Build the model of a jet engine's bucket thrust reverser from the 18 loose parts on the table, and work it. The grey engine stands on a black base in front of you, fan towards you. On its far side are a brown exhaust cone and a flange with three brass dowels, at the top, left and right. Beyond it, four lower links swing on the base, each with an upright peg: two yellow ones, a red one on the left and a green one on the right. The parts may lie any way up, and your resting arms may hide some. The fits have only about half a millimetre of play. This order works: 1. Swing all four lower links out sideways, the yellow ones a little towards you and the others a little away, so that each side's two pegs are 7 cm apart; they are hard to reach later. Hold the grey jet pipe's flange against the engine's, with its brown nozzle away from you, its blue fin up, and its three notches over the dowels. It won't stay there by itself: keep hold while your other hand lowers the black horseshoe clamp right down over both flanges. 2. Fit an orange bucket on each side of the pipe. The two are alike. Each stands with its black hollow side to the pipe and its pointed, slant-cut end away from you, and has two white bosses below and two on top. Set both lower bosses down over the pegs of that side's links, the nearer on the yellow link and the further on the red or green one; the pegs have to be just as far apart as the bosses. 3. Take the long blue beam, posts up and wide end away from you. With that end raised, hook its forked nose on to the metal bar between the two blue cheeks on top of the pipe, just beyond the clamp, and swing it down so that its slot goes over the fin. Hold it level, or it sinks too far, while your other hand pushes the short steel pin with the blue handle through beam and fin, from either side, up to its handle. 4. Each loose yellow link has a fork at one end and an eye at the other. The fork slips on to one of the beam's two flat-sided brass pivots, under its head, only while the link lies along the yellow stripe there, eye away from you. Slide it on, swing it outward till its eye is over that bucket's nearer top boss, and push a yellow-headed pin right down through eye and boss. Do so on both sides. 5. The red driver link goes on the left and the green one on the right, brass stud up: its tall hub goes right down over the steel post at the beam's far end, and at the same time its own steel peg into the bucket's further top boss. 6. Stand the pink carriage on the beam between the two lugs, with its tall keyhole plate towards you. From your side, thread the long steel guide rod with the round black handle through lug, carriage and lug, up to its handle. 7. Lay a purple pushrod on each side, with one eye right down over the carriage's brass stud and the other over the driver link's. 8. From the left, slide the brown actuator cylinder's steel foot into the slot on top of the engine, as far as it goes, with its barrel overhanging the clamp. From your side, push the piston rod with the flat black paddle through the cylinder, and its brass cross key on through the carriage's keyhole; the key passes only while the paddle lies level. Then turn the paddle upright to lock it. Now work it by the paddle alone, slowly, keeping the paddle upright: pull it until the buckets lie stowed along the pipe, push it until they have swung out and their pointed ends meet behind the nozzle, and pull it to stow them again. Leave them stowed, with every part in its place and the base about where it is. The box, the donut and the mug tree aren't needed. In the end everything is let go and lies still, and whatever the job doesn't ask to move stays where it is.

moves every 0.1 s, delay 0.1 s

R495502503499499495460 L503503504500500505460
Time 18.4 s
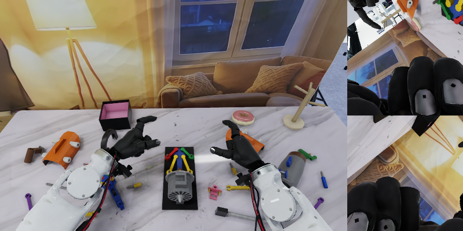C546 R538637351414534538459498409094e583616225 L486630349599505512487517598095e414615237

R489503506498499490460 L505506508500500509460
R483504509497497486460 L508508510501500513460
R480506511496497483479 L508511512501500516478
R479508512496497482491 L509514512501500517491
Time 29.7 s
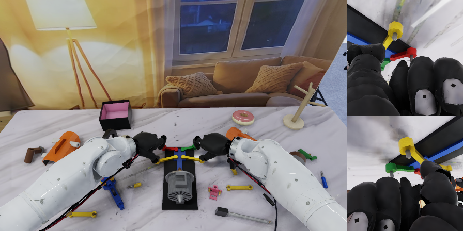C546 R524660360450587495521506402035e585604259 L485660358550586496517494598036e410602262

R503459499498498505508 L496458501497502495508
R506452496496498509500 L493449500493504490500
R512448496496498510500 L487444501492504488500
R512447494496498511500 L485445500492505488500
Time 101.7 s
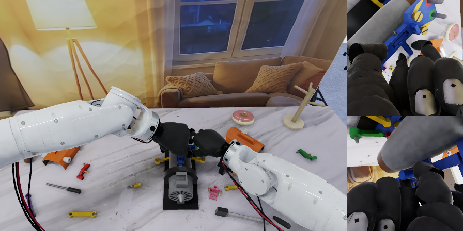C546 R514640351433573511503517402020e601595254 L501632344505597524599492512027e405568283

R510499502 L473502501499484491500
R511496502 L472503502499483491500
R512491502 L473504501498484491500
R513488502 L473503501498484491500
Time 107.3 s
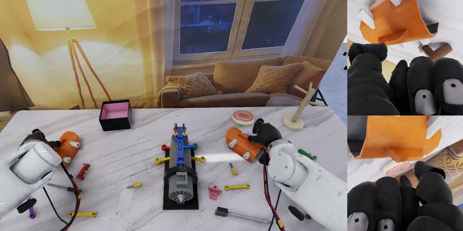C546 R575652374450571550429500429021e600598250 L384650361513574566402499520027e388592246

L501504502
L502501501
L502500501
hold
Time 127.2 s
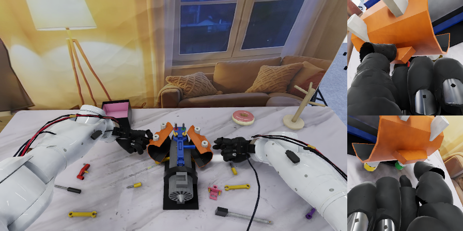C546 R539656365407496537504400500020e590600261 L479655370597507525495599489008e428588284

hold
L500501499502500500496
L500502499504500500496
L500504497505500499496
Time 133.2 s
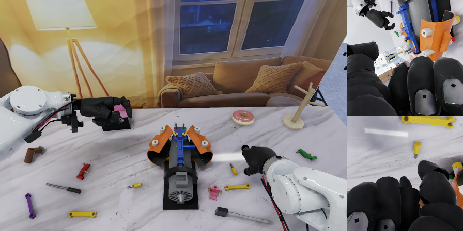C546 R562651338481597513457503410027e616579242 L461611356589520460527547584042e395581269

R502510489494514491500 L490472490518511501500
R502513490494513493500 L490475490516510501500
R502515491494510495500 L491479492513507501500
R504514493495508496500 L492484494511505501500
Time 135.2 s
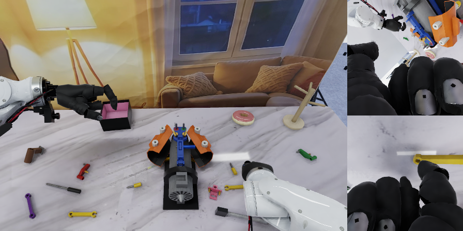C546 R566665331500600501435501424027e608592245 L454596346580536452543520588042e388576263

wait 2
R499506500
R499512500501500500500
R499516499
R499517499
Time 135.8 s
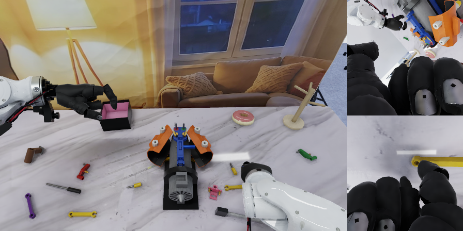C546 R566667332501600502435502424027e607594245 L454595346580536452543520588042e388576263

R499514499e491515490
R500507499e493513489
R501508497
R501507499
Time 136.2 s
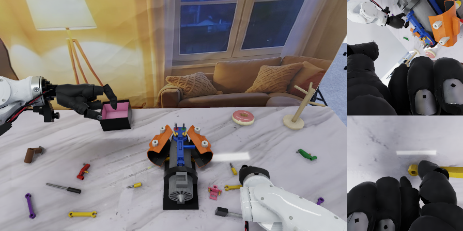C546 R565672331500600501435501424027e604598242 L454595346580536452543520588042e388576263

R500508500
R500505500
R498504502501500500491e493509493
R496503504501500500491e490512493
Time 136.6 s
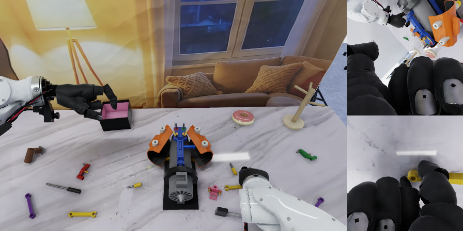C546 R565674332501600503435503424026e602600242 L454595346580536452543520588042e388576263

R496505500499501501476
R499503500499500501481
R501502499499500500490
R501502498499500500490
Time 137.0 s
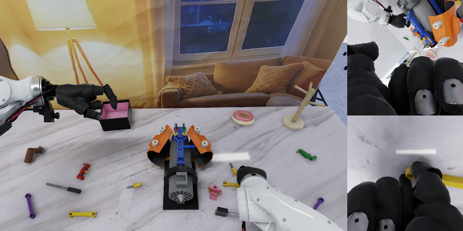C546 R564674333500600503435502424014e600602240 L454595346580536452543520588042e388576263

R501502498499500500490e498503496
R501502498e498503497
R500502498
R500502498
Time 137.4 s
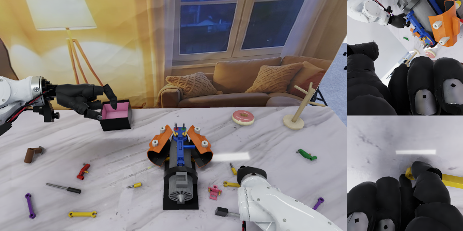C546 R564674333500600502435502424014e600603240 L454595346580536452543520588042e388576263

R500502498
R500502498
R500502498
R500502498
R500502498
R500502498
R500502498
R500502498
R500502498
R500488498
R500474498
R501455501502492500490
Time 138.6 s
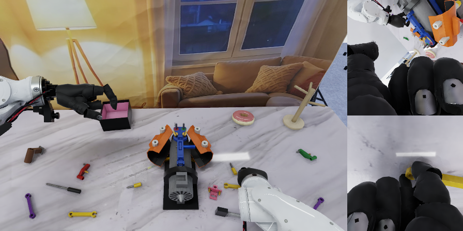C546 R565672330500600499435499424013e603600239 L454595346580536452543520588042e388576263

R503444502503484500490e528473487
R497443509503481500490e523475492
R488445516502480500490
R479450527502480500490
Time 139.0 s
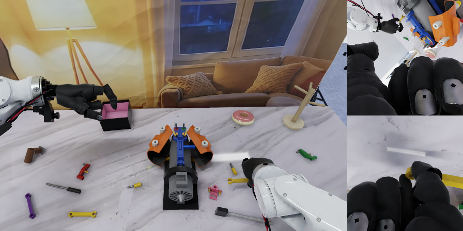C546 R562653331500600498456498410013e610592239 L454595346580536452543520588042e388576263

R475454536503480500490
R474465536503483501490
R477473533503486501490
R478479529502488500490
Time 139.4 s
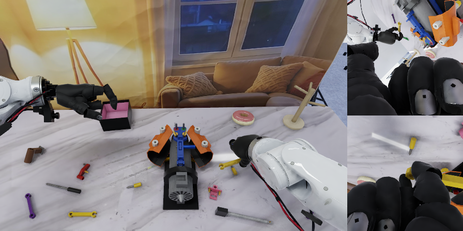C546 R552641343499600498481498402013e608590247 L454595346580536452543520588042e388576263

R477481530502488500490
R476482531502486500490
R477483530502487500490
R477484530502488501490
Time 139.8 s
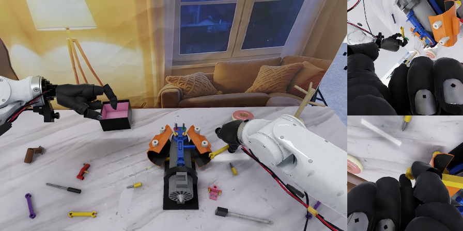C546 R544637351500600498498498400013e604591255 L454595346580536452543520588042e388576263

R475486531502487501490
R477487531502487500490
R476489531502487500490
R475490532502487501490
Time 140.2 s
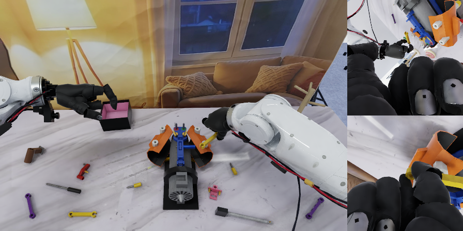C546 R534634363500600498519498402013e595590267 L454595346580536452543520588042e388576263

R476490531501488501490
R477491531501488500490
R476493531502487500490
R480494527502489500490
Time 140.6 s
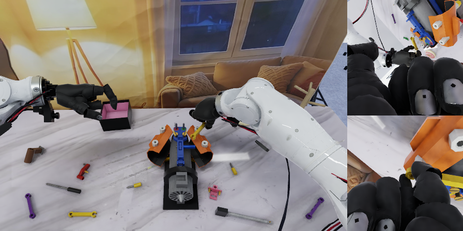C546 R525633372500600498536498407013e586587276 L454595346580536452543520588042e388576263

R483495523501494500490
R486495520
R487496516
R491500511
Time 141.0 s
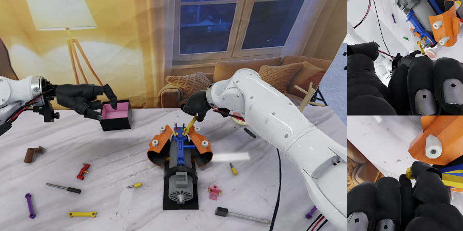C546 R518633381500600498543498410013e575583284 L454595346580536452543520588042e388576263

R493503508
R494503506
R495501505
R496501503
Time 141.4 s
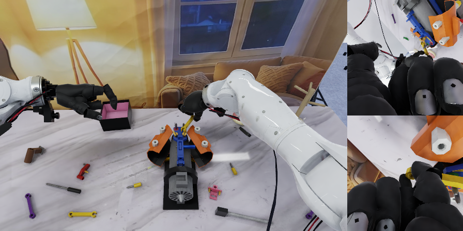C546 R517636383500600498543498410013e572582286 L454595346580536452543520588042e388576263

R497502502
R496503501
R496504501
R497501501
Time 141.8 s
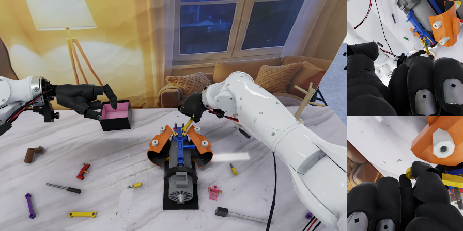C546 R516638383500600498543498410013e571583286 L454595346580536452543520588042e388576263

R497498501
R497498501
R498498501
R498498501
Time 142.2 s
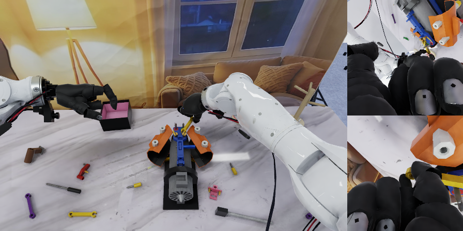C546 R516638383500600498543498410013e570583286 L454595346580536452543520588042e388576263

R498498501
R498498500
R498498500
hold
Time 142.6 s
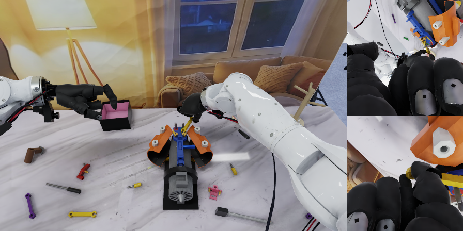C546 R516638383500600499543499410013e570583286 L454595346580536452543520588042e388576263

hold
hold
R500499502502496500491
R500498503503492500491
R501499503503491500491
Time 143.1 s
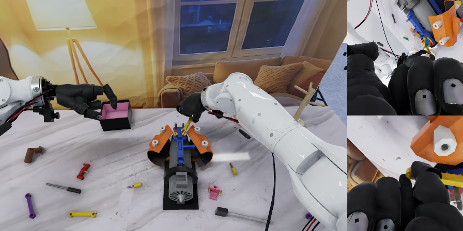C546 R515638383499600500547501412013e570582286 L454595346580536452543520588042e388576263

R502499503504491499491
R502500501502495499491
R502500499
R501500499
